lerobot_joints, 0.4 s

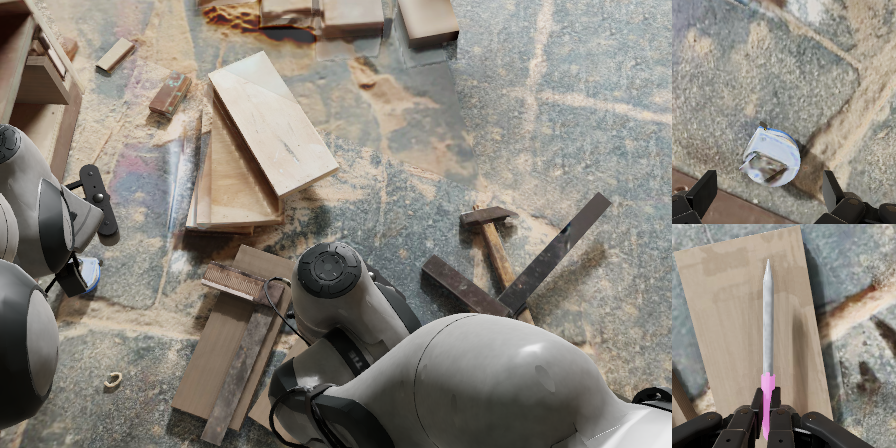R joints 29 19 13 -137 -9 156 79, 365 60 51, -1 0 -100, -51 -86 0, 10. L joints -10 15 33 -145 -8 156 83, 408 487 68, -4 6 -100, -81 -59 0, 89. Camera 125 -3 1078, 40 9 -91, 22 -98 0
{"right_j1.pos": 28.7, "right_j2.pos": 19.4, "right_j3.pos": 12.9, "right_j4.pos": -137.0, "right_j5.pos": -9.1, "right_j6.pos": 155.6, "right_j7.pos": 79.4, "right_grip.pos": 11, "left_j1.pos": -9.5, "left_j2.pos": 14.6, "left_j3.pos": 32.8, "left_j4.pos": -144.7, "left_j5.pos": -8.3, "left_j6.pos": 155.9, "left_j7.pos": 83.0, "left_grip.pos": 99}

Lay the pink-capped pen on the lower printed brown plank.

{"right_j1.pos": 29.4, "right_j2.pos": 22.7, "right_j3.pos": 11.7, "right_j4.pos": -136.0, "right_j5.pos": -10.4, "right_j6.pos": 157.7, "right_j7.pos": 80.2, "right_grip.pos": 0, "left_j1.pos": -3.6, "left_j2.pos": 21.5, "left_j3.pos": 25.9, "left_j4.pos": -143.8, "left_j5.pos": -15.5, "left_j6.pos": 161.4, "left_j7.pos": 88.5, "left_grip.pos": 100}
